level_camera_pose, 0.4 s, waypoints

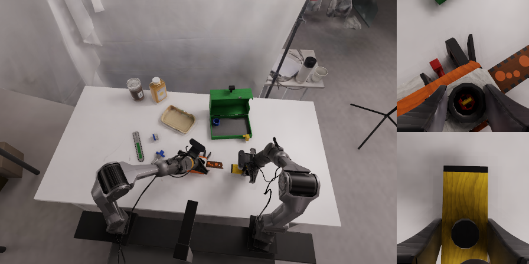R 225 1008 392, -34 94 5, 14 0 99, 41. L 8 974 424, 36 81 45, 78 -1 -62, 34. Camera 1059, 0 86 51, 100 -1 0
R556752348466594505514500599041 L502744356536581545578499438034

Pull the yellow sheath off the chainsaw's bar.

R558761341466594504514500599000 L502744356536582545578500437055
